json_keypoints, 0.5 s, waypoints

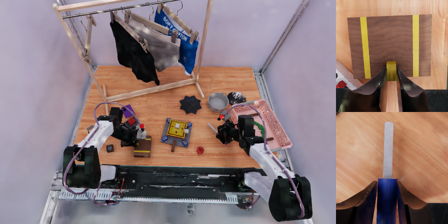R 241 -220 56, 57 49 -67, 63 -77 -3, 26. L 178 218 54, -3 -64 -77, -100 3 1, 12. Camera -165 40 956, 51 2 -86, 2 -100 -1
{"right": {"points": [172.9, -277.8, 135.5, 226.2, -201.5, 56.3, 255.5, -237.5, 55.0]}, "left": {"points": [181.7, 294.4, 146.3, 162.1, 218.5, 54.0, 194.3, 217.6, 53.5]}}

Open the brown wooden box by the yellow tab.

{"right": {"points": [216.0, -241.7, 169.6, 246.8, -142.9, 108.1, 265.1, -150.8, 107.9]}, "left": {"points": [181.3, 268.8, 176.0, 170.8, 217.7, 67.5, 190.8, 218.1, 67.2]}}
